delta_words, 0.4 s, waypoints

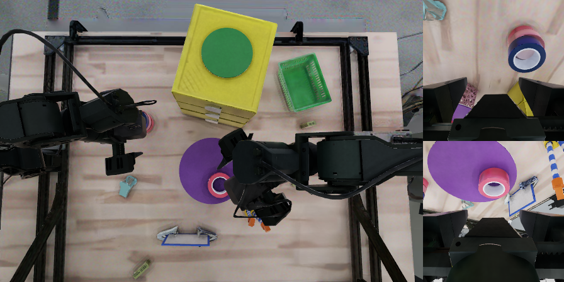R 51 504 -51, -52 80 -29, 50 1 -87, 78. L -179 579 57, 33 94 -2, -13 7 99, 78. Camera 699, 2 100 8, 100 -2 0

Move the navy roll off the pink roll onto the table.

R right 0 open 1 L left 38 down 18 away 48 tipaway 5 ccw 3 tipright 10 open 1
